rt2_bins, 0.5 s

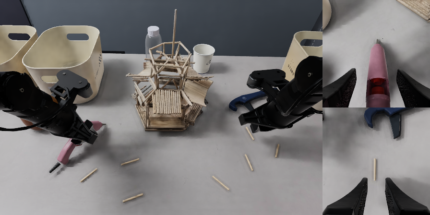R 329 -248 55, 32 6 -94, 18 -98 -1, 27. L 309 191 56, 42 -19 -89, -51 -86 -6, 60. Camera -18 -2 463, 71 0 -71, 2 -100 1

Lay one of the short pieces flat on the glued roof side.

0 128 128 128 129 128 129 188 128 128 128 128 128 128 101
